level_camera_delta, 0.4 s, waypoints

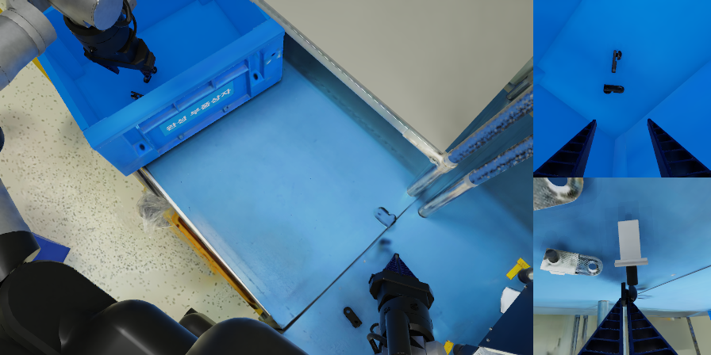R 276 981 77, 17 78 60, -96 0 27, 7. L -282 863 460, 3 100 10, 98 -1 -19, 65. Camera 1012, 0 97 26, 100 0 0

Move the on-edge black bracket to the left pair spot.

R465449494501500500493 L539422494495471501501
